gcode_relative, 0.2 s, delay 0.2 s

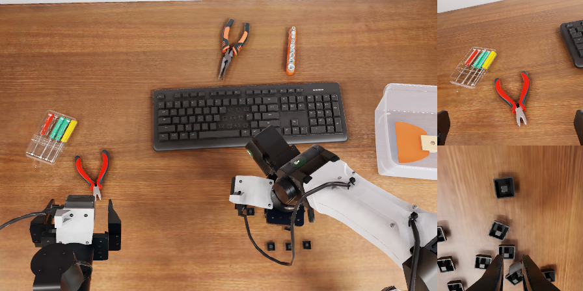R 224 -95 53, 4 3 -100, 99 -12 4, 15. L 214 263 134, 90 9 -43, 1 -98 -18, 94. Camera 27 35 897, 36 -2 -93, -3 -100 1

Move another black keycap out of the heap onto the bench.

T1 G91 G1 X-0.9 Y-3.1 Z-4.8 A-0.1 B0.6 C-0.4 S15.5
T2 G91 G1 X0.0 Y0.0 Z0.0 A0.0 B0.0 C0.0 S94.4
